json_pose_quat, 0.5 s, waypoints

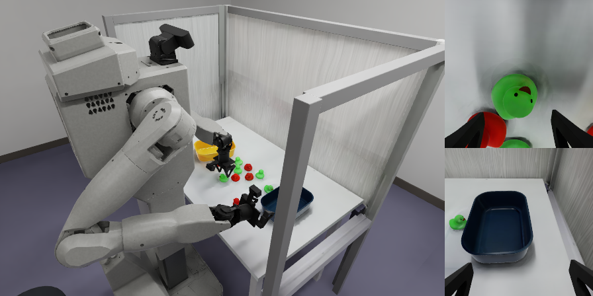R 282 -351 186, 94 -2 -34, -1 -100 2, 89. L 383 43 47, 2 0 -100, -9 100 0, 61. Camera -279 -844 966, 49 67 -56, 81 -59 0
{"right": {"position": [0.282, -0.351, 0.186], "rotation": [0.010, 0.819, 0.001, 0.573], "gripper": 0.089}, "left": {"position": [0.383, 0.043, 0.047], "rotation": [0.008, -0.045, 0.999, 0.000], "gripper": 0.061}}

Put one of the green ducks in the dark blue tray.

{"left": {"position": [0.380, 0.042, 0.015], "rotation": [-0.001, -0.041, 0.999, -0.002]}}
